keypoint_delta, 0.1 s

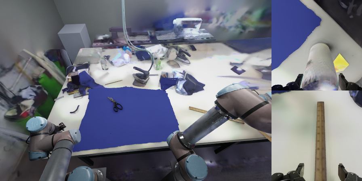R 752 897 547, -44 88 16, 35 0 94, 70. L -567 813 345, -25 94 25, -70 1 -72, 73. Camera 969, -1 74 67, 100 2 0

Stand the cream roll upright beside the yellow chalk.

R500500500500500500500500500 L501494501488498489508500510
